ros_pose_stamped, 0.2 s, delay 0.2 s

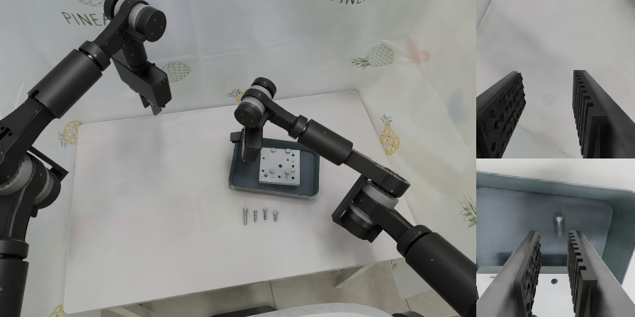R 592 -80 87, 7 9 -99, 97 -22 5, 17. L 659 159 260, 0 0 -100, -76 -65 0, 30. Camera 73 37 943, 50 -9 -86, -17 -99 0
right_pose: {position: {x: 0.5924, y: -0.0795, z: 0.0867}, orientation: {x: -0.778, y: -0.625, z: -0.057, w: 0.013}}
right_gripper: {position: 0.0170}
left_pose: {position: {x: 0.6588, y: 0.1589, z: 0.2597}, orientation: {x: -0.908, y: 0.419, z: 0.000, w: 0.001}}
left_gripper: {position: 0.0299}

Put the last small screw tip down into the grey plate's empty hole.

right_pose: {position: {x: 0.6015, y: -0.0650, z: 0.0482}, orientation: {x: -0.785, y: -0.617, z: -0.031, w: -0.039}}
right_gripper: {position: 0.0169}
left_pose: {position: {x: 0.6591, y: 0.1589, z: 0.2594}, orientation: {x: -0.908, y: 0.418, z: 0.000, w: 0.001}}
left_gripper: {position: 0.0293}
